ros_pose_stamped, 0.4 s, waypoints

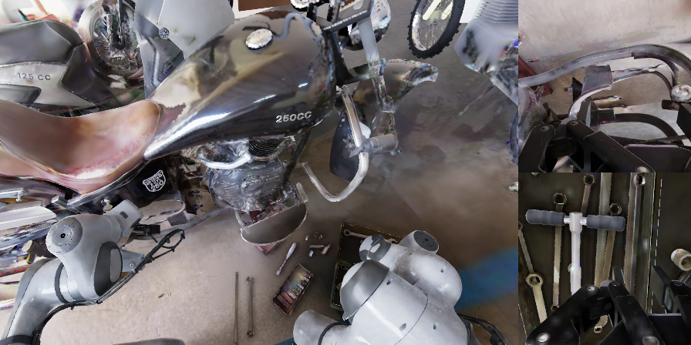R 257 -564 110, 3 -3 -100, 91 -42 4, 35. L 353 313 404, 48 0 -88, -1 100 0, 89. Camera -48 -56 1146, 64 -2 -76, -5 -100 -1
right_pose: {position: {x: 0.2568, y: -0.5640, z: 0.1099}, orientation: {x: 0.842, y: 0.540, z: 0.005, w: 0.018}}
right_gripper: {position: 0.0347}
left_pose: {position: {x: 0.3529, y: 0.3132, z: 0.4035}, orientation: {x: -0.004, y: 0.968, z: 0.000, w: 0.250}}
left_gripper: {position: 0.0888}

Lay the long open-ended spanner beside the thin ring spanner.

right_pose: {position: {x: 0.4313, y: -0.6143, z: 0.0994}, orientation: {x: 0.808, y: 0.589, z: -0.001, w: 0.000}}
right_gripper: {position: 0.0341}
